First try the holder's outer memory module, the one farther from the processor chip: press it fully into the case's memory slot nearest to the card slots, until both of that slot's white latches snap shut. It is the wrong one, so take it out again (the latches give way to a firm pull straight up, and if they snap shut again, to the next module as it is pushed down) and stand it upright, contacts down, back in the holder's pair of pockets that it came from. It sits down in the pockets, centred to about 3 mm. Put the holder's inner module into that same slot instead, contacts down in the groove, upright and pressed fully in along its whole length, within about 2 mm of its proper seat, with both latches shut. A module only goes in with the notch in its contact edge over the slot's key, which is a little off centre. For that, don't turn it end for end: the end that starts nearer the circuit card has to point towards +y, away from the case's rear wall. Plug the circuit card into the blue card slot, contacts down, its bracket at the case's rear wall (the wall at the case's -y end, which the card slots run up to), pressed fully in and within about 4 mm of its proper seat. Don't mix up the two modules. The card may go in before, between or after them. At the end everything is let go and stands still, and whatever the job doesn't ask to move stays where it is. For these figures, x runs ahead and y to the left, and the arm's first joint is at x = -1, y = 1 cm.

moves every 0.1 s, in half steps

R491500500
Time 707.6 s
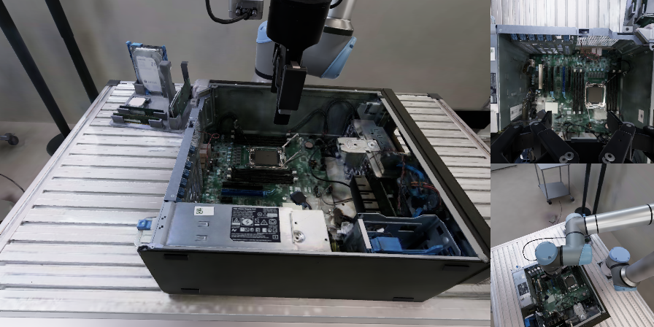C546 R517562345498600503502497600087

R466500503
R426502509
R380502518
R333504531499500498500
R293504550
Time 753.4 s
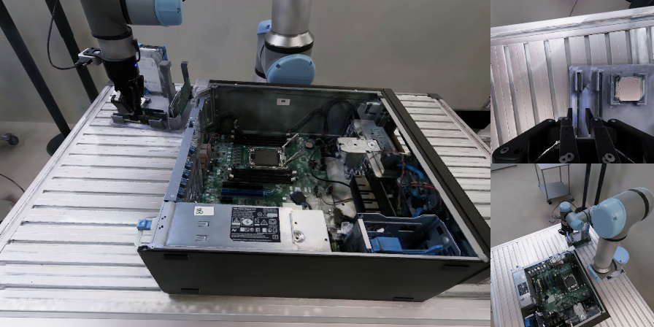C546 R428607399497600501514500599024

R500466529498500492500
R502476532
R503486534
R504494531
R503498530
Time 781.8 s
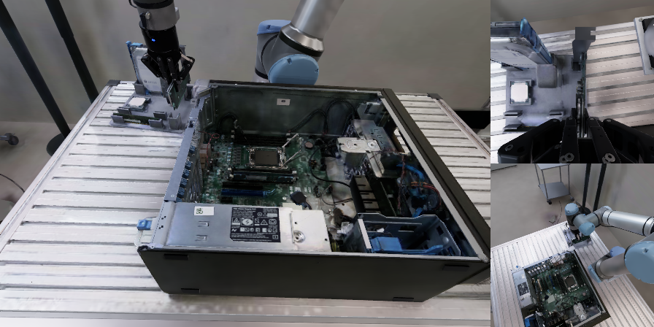C546 R456591409502599514599500484013

R499338498
R500332500
R507334492500494500490
R515338484500488500490
R526360470499476498490
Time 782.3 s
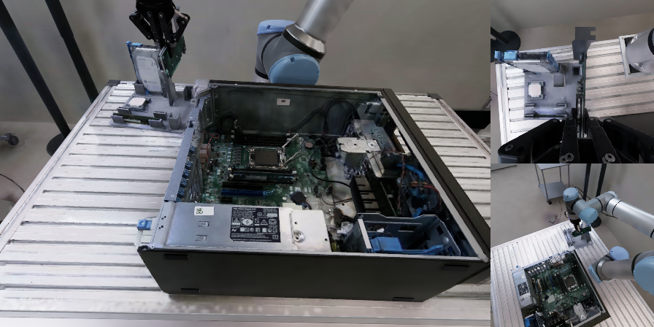C546 R456565408502599514599500486013

R533380458497464499490
R538406453496458497490
R538426451496456497490
R528450462497466499490
R520468473497478499490
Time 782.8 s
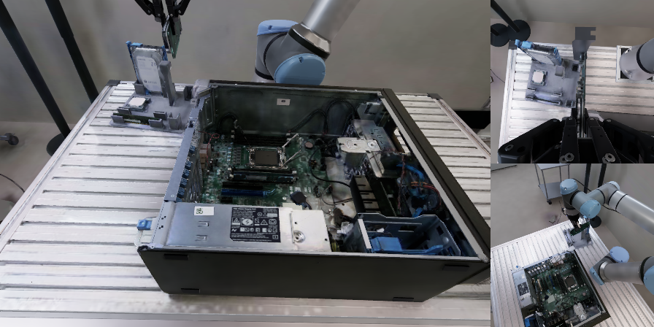C546 R461551402501599513600498505013

R510482484498488501490
R505490491498494501490
R502494495
R501496497
hold
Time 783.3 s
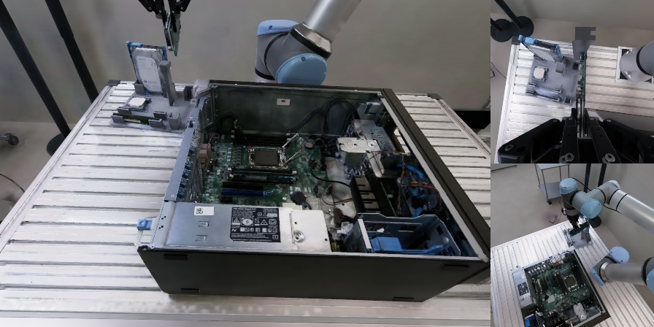C546 R462549401500599512600499509013

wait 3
R502502490499494498490
R506502462499480498490
R515504420496456497490
R531506370494428496490
R556508320491402495490
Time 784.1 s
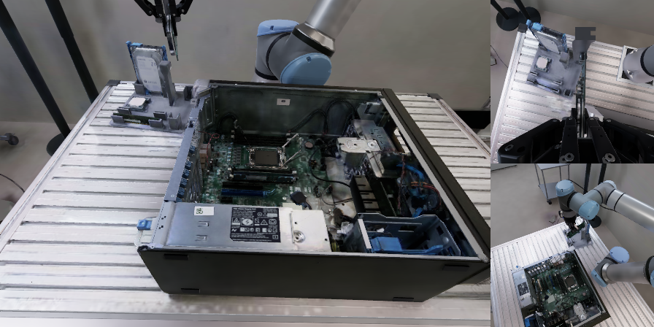C546 R464549392499599511597498525013

R589512282490380494490
R627516255489362492490
R611514305493390495490
R641518304492386493490
R668520309492384493490
